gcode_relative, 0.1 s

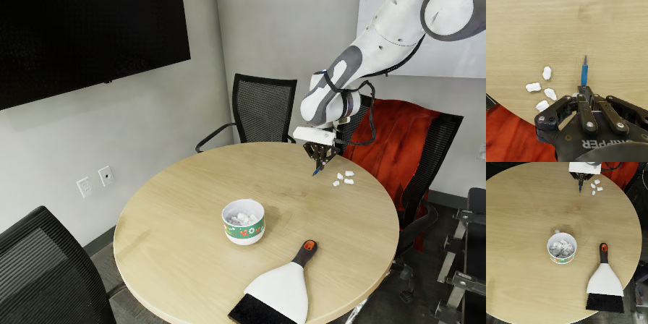R 626 -294 44, 0 -1 -100, 100 -4 0, 10. Camera 311 581 587, 53 -69 -48, -82 -57 -10

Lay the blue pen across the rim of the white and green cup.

G91 G1 X2.9 Y14.5 Z18.0 A0.0 B0.0 C0.0 S0.0
